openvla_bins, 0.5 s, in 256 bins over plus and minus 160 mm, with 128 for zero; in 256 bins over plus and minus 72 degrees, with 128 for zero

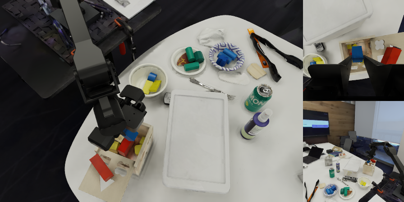R -73 79 685, 25 56 79, -51 77 -38, 27. Camera 845, 0 -47 -88

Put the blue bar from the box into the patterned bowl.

188 65 149 123 136 129 75
